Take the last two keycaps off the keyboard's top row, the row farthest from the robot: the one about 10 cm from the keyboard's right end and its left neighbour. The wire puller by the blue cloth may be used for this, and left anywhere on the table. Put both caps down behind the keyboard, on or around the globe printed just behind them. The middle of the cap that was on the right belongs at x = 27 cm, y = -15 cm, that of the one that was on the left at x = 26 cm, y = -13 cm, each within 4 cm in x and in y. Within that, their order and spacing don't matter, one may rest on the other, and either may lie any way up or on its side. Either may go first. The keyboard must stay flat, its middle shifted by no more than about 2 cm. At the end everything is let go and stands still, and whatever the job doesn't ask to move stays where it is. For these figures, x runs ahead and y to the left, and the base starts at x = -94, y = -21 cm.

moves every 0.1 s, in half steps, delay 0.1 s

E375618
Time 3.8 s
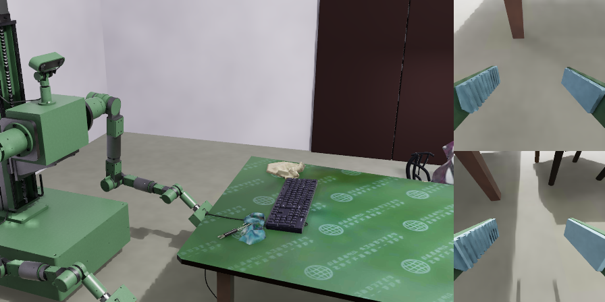C520 R432791604568568473461502408086e304757650 L496804796570566474465500406086e369758850 E497529

R502496499 L503498503 E375618
R503496501 L502498503 E422571
E480518
hold
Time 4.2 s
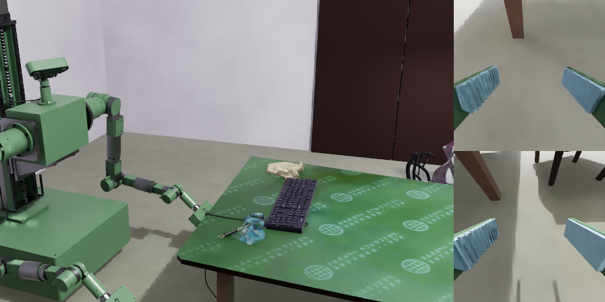C520 R432791604568568473461502408086e304756650 L496804796570566474465500406086e369758850 E475550

hold
R503486500e500486500 L500486500e500486500
R501472499e500472500 L500472500e500472500
R500462500e500464500 L500464500e500464500
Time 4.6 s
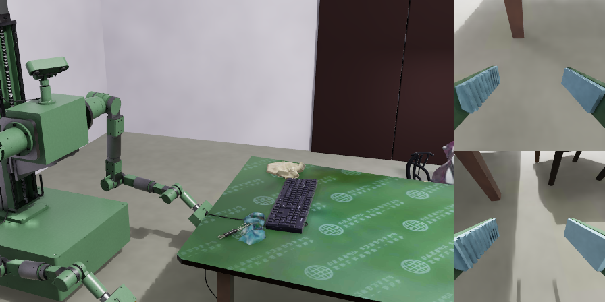C520 R432789604568568473461502408086e304754650 L496802796570566474465500406086e369756850 E475550

R500462500e500462500 L500462500e500462500
R500464500e500462500 L500462500e500462500
R500462500e500464500 L500462500e500464500
R500462500e500464500 L500464500e500464500
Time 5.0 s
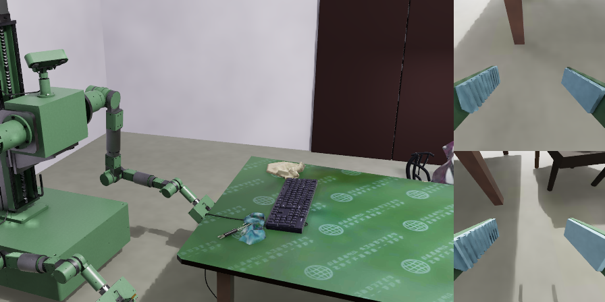C520 R432782604568568473461502408086e304747650 L496795796570566474465500406086e369749850 E475550

R500464500e500462500 L500464500e500462500
R500462500e500462500 L500462500e500462500
R500462500e500464500 L500462500e500464500
R501464501e501464501 L500462500e500464500
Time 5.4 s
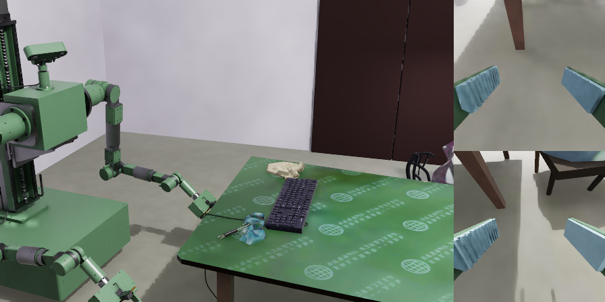C520 R432775604568568473461502408086e304740650 L496788796570566474465500406086e369742850 E475550

R501464501e501462501 L500464500e500462500
R500462500e500462500 L500464500e500462500
R500462500e500462500 L500464500e500462500
R500462500e500464500 L500464500e500464500
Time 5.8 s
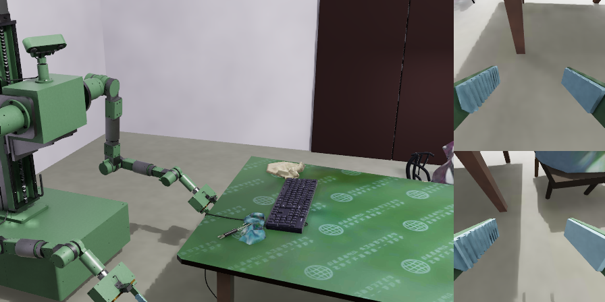C520 R432768604568568473461502408086e304733650 L496781796570566474465500406086e369735850 E475550

R500462500e500464500 L500464500e500464500
R500464500e500464500 L500464500e500464500
R500462500e500462500 L500462500e500462500
R501462499e500462500 L500462500e500462500
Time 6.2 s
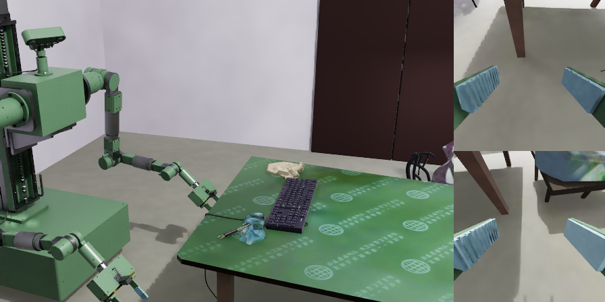C520 R432762604568568473461502408086e304727650 L496775796570566474465500406086e369729850 E475550

R501464499e500462500 L500464500e500462500
R500464500e500464500 L500464500e500464500
R500462500e500464500 L500462500e500464500
R500462500e500464500 L500464500e500462500
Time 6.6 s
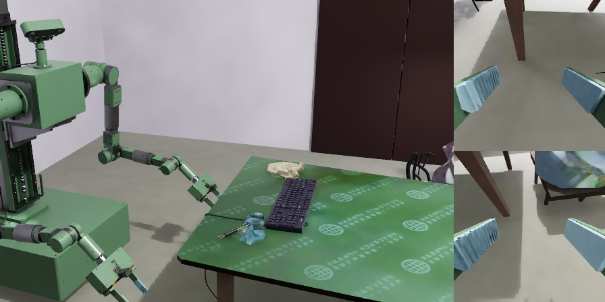C520 R432755604568568473461502408086e304720650 L496768796570566474465500406086e369722850 E475550

R500464500e499462501 L500464500e500462500
R500464500e500462500 L500464500e500462500
R500462500e500464500 L500464500e500464500
R500462500e500464500 L500462500e500464500
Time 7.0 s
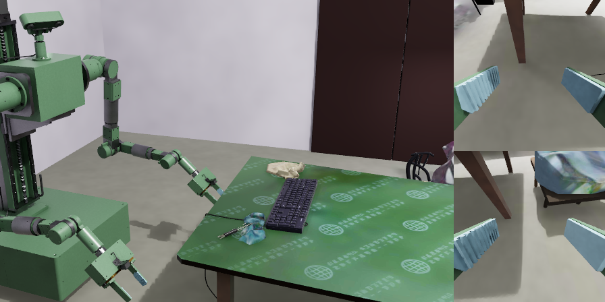C520 R432747604568568473461502408086e304712650 L496760796570566474465500406086e369714850 E475550

R500464500e500462500 L500462500e499462501
R500464500e500462500 L499464501e499462501
R500462500e500464500 L499464501e500464500
R500464500e500466500 L500466500e500466500
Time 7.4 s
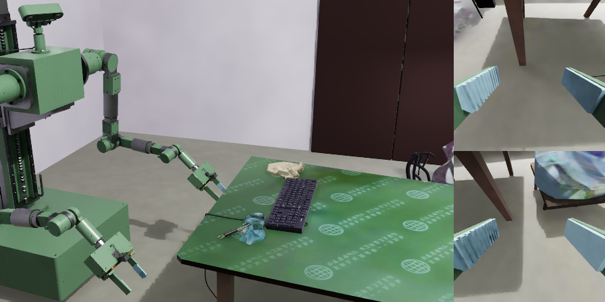C520 R432740604568568473461502408086e304706650 L496753796570566474465500406086e369708850 E475550

R500478500e500478500 L500480500e500478500
R499492501e500492500 L500492500e500492500
Re500496500 Le500496500
Re500496500 Le500496500
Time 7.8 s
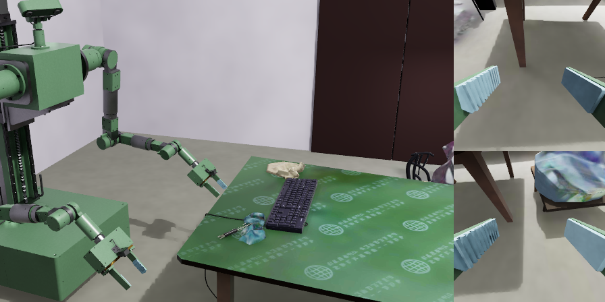C520 R432737604569568473461502408086e304703650 L496750796570566474465500406086e369705851 E475550

Re501496501 Le500496500
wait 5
R499490501503506503460 L491480492501504501460
R496482504506512503460 L483462484501510501460
R493474510509516503460 L471438473503516503460
R492472512510518507473 L462418464506522503460
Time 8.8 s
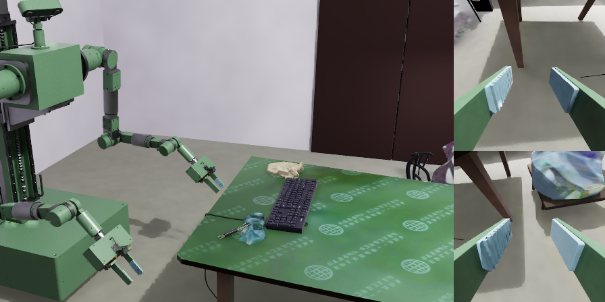C520 R431736604565570471455504411044e307703653 L494744794568567471461500408044e370704853 E475550

R492464514512524508487 L458410460506524503462
R489456517514528508500 L458408460506524505480
R488450519517532508500 L458408455507524504500
R486446517519534509500 L458408452506524503500
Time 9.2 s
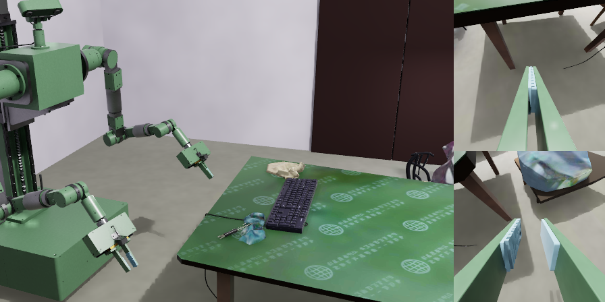C520 R428728607554577466438509422025e316702661 L484726785560571463445503417000e377702859 E475550

R486446520519534509500 L455418443504524504500
R486446520517534508500 L453426436506524503500
R488446524519534509500 L450434425506524503500
R486446523519536509500 L448442421504524504500
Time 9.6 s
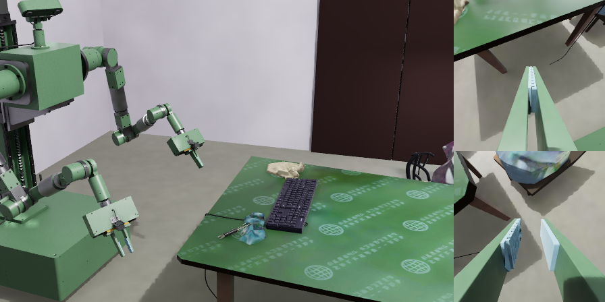C520 R424716612536587465417514447025e333696668 L472708770549575455429505430000e390700854 E475550

R488446524517534511500 L448450415504526504500
R488448527517534511500 L449458411506526503500
R490450531519534509500 L449466405506524503500
R491452536519534509500 L448472404504524504500
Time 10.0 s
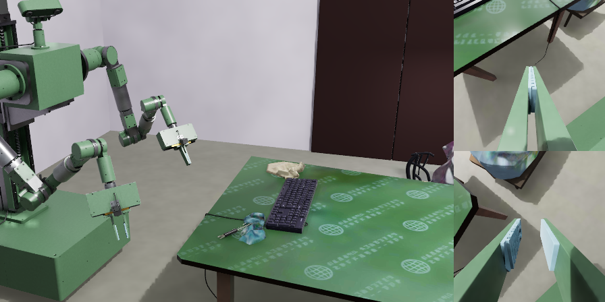C520 R421707617522593469405512470025e346689671 L462701754539578450418505444000e399698843 E475550

R491458541519536509500 L448478404504524504500
R491462544519536509500 L451484404506524503500
R493468548519534509500 L451488401506526503500
R494474553519534509500 L451490401504526504500
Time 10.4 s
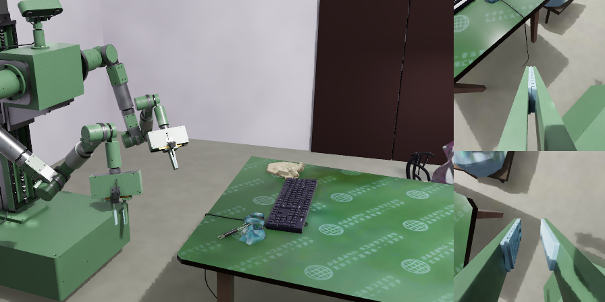C520 R418699626507597479400507499025e357680675 L450698733527581448408504460000e405695827 E475550

R497482555517534511500 L451490401504524504500
R500488558517534511500 L449492402504524504500
R500490555517530508500 L449492402504524504500
R499492551516528507500 L451492401507524504500
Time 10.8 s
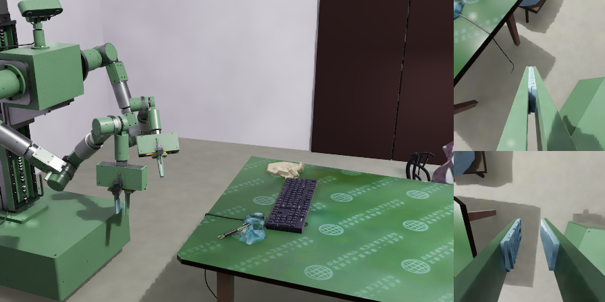C520 R417696639495600494404497529025e365672680 L438697709512584447402502480000e409688809 E475550

R500494541513524507500 L452490405506524503500
R501494534511520505500 L454488409503522503500
R499494527509516505500 L465492429503516503500
R499494524507512504500 L475492448503512503500e522462465
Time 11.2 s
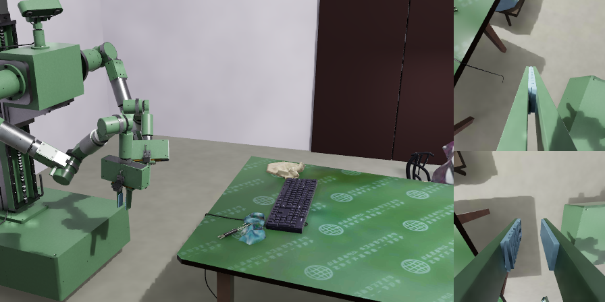C520 R417696646490599503410490542025e367668684 L429697692503586449400500495000e410681796 E475550

R500496511504508501500 L487492473501508501500e521474487
R500496503 L500494494
hold
hold
